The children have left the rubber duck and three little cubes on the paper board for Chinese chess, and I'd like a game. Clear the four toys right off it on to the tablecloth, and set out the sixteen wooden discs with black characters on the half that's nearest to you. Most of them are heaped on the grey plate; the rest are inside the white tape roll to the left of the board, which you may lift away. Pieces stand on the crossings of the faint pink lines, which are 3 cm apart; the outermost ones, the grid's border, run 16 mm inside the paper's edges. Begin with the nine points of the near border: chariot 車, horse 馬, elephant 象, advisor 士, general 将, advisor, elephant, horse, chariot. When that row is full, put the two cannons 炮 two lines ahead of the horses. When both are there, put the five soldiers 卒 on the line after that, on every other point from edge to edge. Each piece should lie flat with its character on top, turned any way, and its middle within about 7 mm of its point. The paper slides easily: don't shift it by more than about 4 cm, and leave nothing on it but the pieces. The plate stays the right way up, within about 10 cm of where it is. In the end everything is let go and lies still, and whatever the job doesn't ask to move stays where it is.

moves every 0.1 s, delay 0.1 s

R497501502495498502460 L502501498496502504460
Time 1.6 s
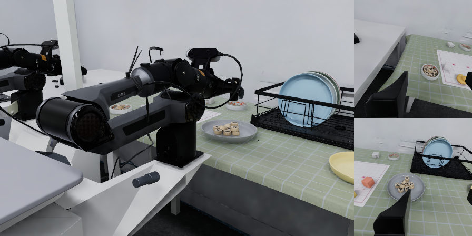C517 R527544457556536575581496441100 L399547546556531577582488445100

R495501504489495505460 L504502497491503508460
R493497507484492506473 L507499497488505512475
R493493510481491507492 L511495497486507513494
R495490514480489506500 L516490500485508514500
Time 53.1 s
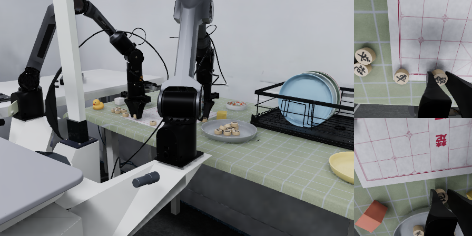C517 R517585525498600498580503560023 L455589541503600500576498435023

R501506500 L499502500501501501504
R500505499
R500503500 L499501500500500501490
hold
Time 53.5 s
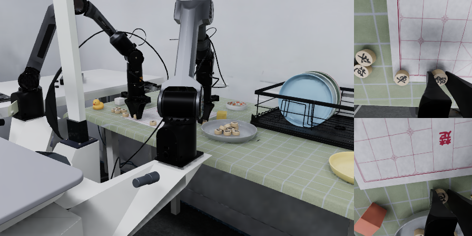C517 R517587524498600498580503560023 L455589541502600501575499434023

L500500500500499500504
hold
L500500500500500500490
hold
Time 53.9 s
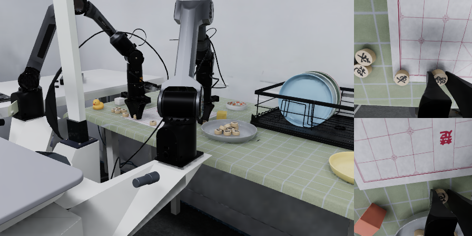C517 R517587524498600498580503560023 L455589541502600501576499435023

L500500500500500500504
hold
L500500500500500500490
hold
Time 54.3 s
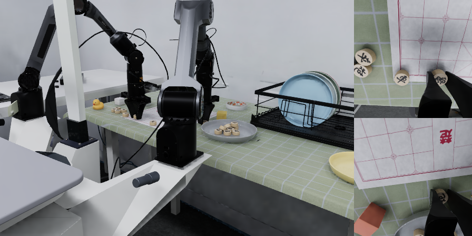C517 R518587524498600498579502561023 L455589541502600501576499435023

L498501499500500500504
L497502498
L497502498500501500490
hold
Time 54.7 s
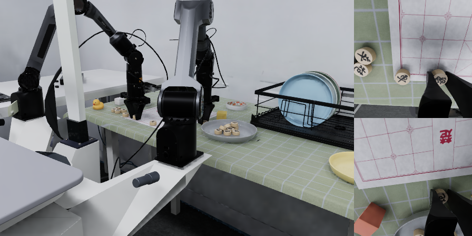C517 R518587524498600498579502561023 L454590541501600501576499435023

L501500499500501499504
hold
L501499500500500499490
R500499501500501500516 L501499500500500499515
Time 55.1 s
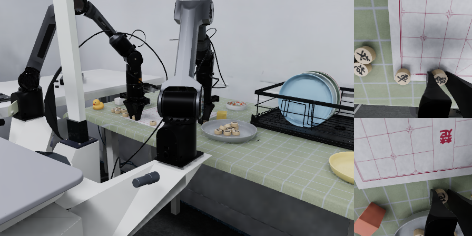C517 R518587524498600498579502561023 L454590541502600501576499435023

R500499501500501500516 L501499500500500500516
R501500500500501500509 L501499500500500500510
R500500500
hold
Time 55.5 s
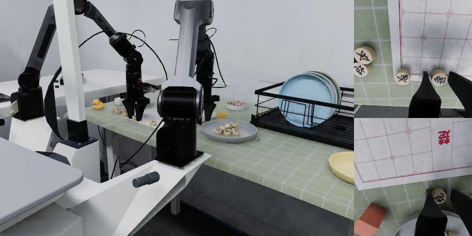C517 R518587525498600499580502560038 L454590541502600501576499435037

hold
R502488501 L501488500
R503477502 L502477501
R502475501 L494475511500492500500
R500476500 L485478521499485501500
R505476489500504500500 L478485530499479501500
